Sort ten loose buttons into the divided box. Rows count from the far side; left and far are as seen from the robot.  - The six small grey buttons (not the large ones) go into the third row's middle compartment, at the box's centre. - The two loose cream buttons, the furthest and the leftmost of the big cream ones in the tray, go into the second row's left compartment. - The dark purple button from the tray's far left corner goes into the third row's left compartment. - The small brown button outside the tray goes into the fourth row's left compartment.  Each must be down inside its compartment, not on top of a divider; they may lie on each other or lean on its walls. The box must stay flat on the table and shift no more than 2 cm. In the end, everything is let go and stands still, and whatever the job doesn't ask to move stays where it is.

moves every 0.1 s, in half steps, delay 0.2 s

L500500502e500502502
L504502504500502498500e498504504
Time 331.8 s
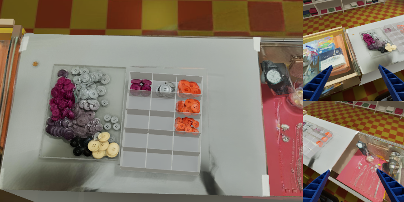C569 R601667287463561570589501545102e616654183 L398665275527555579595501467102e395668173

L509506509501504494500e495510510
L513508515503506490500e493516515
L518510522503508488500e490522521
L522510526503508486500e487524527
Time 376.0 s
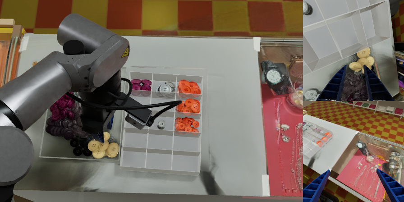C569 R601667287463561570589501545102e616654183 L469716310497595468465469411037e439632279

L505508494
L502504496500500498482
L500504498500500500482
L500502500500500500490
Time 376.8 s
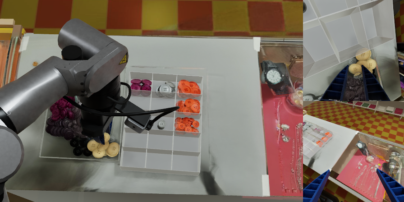C569 R601667287463561570589501545102e616654183 L469718309497595468466469411028e436635280

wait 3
L504500498
L510500497
L516498496
L521496494
L514480499
L508464505500498500490
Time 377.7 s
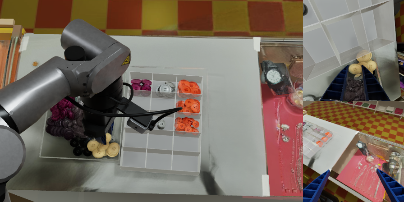C569 R601667287463561570589501545102e616654183 L470718309497595468466469411028e437634280

L509444513510468501490
L508436519516442502490
L513446527520436500490e460468478
L523462530520434502490e467482483
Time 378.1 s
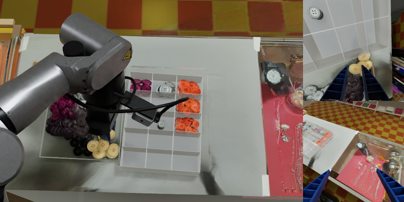C569 R601667287463561570589501545102e616654183 L473711310501596472481472406028e437630278

L533476529518434500490
L533486531520434500490
L531492535520436502490
L531494535520436502490e500496498
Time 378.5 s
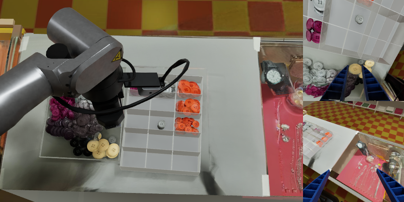C569 R601667287463561570589501545102e616654183 L478705317510599489531486406028e432626275

L540500542518438502490e515508509
L552506545516444500490
L543524536508470501490
L528538527502494500490
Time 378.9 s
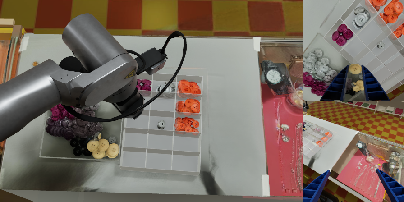C569 R601667287463561570589501545102e616654183 L485705326510599507572498431028e434625275

L511536515e504542518
L504526504e493534513
L504510498
hold
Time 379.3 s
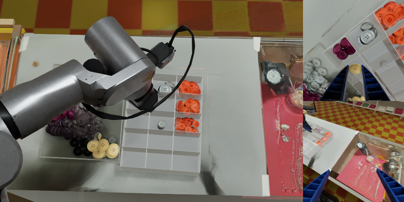C569 R601667287463561570589501545102e616654183 L490712331508599511577500437028e439629278

L502496500
hold
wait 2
L500498500500500500514
hold
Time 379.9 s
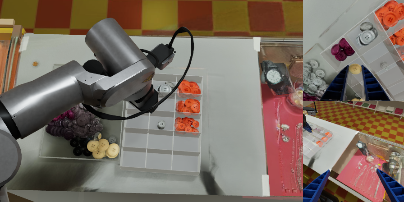C569 R601667287463561570589501545102e616654183 L490713331509599510577500437028e439631279

hold
L500500500500500500493
L500500500500500500493
L500500500500500500495
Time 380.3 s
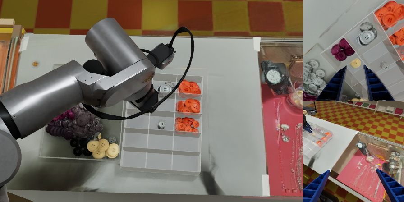C569 R601667287463561570589501545102e616654183 L490712331509599510577500437037e439631279

hold
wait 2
L498484498
L496468496
L471458469
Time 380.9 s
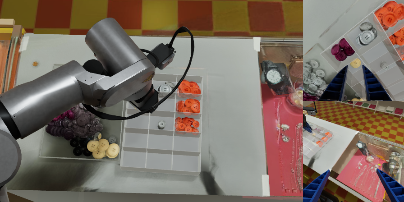C569 R601667287463561570589501545102e616654183 L490712330509599510577500437032e438630278

L443458442500502502500
L419474422496504502506
L408492411494504501506
L412504415496502504500
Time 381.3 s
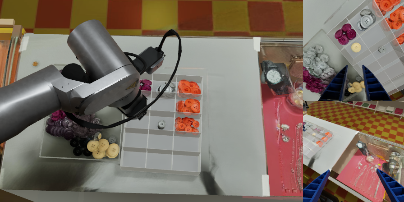C569 R601667287463561570589501545102e616654183 L482704322508599510577500436032e429625273

L425508427496502504500e416510452
L450528451e442522472
L471546471
L489542485
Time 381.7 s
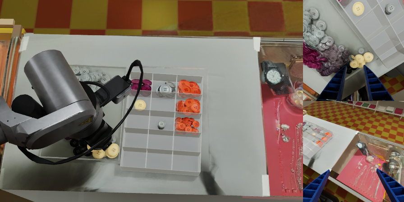C569 R601667287463561570589501545102e616654183 L465705307507600506576499435037e412623264

L497530494
L500516498
L500508498
hold
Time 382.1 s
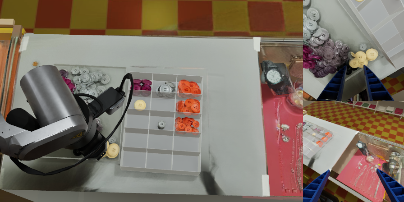C569 R601667287463561570589501545102e616654183 L463712304507600506576499435037e408626262

hold
L500514500500502502500
L500526500502502502500
L500528500
L500524498
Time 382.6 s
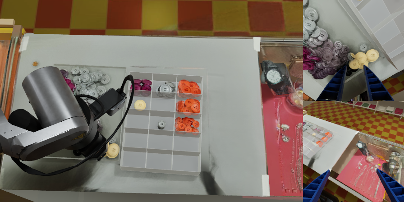C569 R601667287463561570589501545102e616654183 L463714304506600506576499434037e408627263

L500518498
L500512498
L500506500500500500483
L500502500500500500483
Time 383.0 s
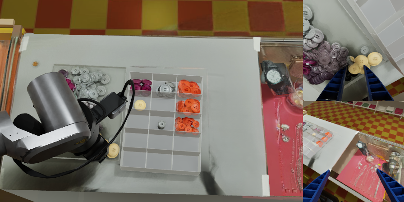C569 R601667287463561570589501545102e616654183 L463718304506600507575500434037e409628264

L500502498500500500490
L500502498500500500492
L500502498500500500492
L500502498500500500492
